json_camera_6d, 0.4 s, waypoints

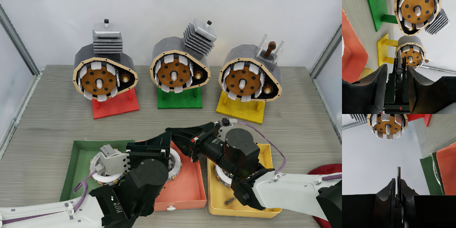R 7 50 645, -69 -47 55, -4 78 62, 5. L -19 68 626, 4 -62 78, 3 -78 -62, 31. Camera 709, 0 -60 -80
{"right": {"position": [0.007, 0.050, 0.645], "rotation": [0.721, -0.406, 0.561, -0.043, 0.782, 0.621], "gripper": 0.005}, "left": {"position": [-0.019, 0.068, 0.626], "rotation": [-0.999, -0.048, 0.009, 0.032, -0.781, -0.623], "gripper": 0.031}}

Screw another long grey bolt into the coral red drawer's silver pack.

{"right": {"position": [0.007, 0.050, 0.645], "rotation": [0.719, -0.404, 0.566, -0.040, 0.788, 0.614], "gripper": 0.000}, "left": {"position": [-0.017, 0.065, 0.624], "rotation": [-0.999, -0.039, 0.016, 0.020, -0.772, -0.635], "gripper": 0.032}}
